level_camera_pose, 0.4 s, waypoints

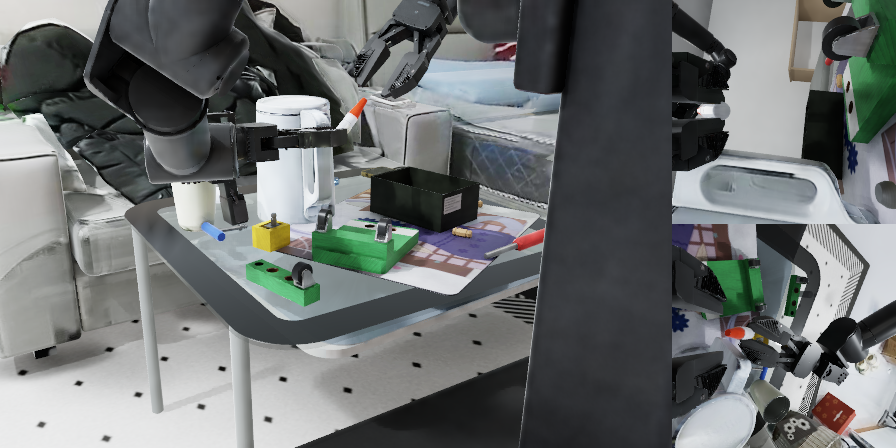R 65 130 1067, -57 74 -36, -72 -25 65, 43. L 0 204 1027, 90 1 44, -43 11 89, 15. Camera 387, 0 33 94, 100 0 0
R516533517443574464428475565043 L500551507590501544457511589015

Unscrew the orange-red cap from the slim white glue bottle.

R515534516443573464428476565044 L500551507590501544456511589000
